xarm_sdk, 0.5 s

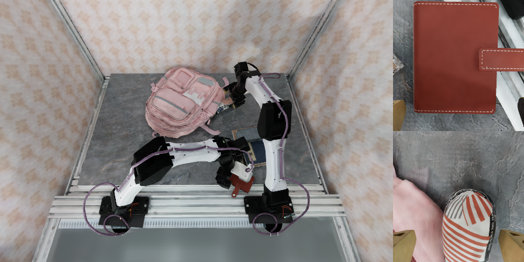R 532 -186 49, 29 20 -94, -79 -50 -35, 70. L 121 -162 28, -20 -34 -92, -88 48 1, 97. Camera -114 0 849, 49 0 -87, -1 -100 0
right.set_servo_cartesian([532.1, -185.7, 48.5, -159.5, 0.7, -57.1])
right.set_gripper_position(612)
left.set_servo_cartesian([120.8, -161.7, 27.6, 179.2, -23.4, -118.4])
left.set_gripper_position(843)

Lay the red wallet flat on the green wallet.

right.set_servo_cartesian([532.1, -191.7, 24.9, -163.2, 0.5, -57.7])
right.set_gripper_position(601)
left.set_servo_cartesian([118.8, -177.0, 15.1, 179.2, -24.1, -119.0])
left.set_gripper_position(848)
